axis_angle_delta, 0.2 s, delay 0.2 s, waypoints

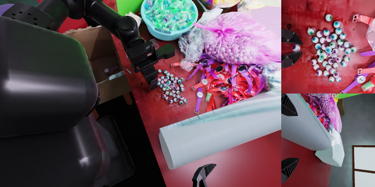R 367 -327 217, 93 27 -26, 27 -96 -2, 94. L 345 88 48, 14 -25 -96, -4 -97 24, 16. Camera 153 -173 751, 16 33 -93, 90 -44 0

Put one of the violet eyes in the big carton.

left position: -1.6 4.7 3.7; rotation: -0.11 -0.15 -0.98 4.5; gripper: 0.0
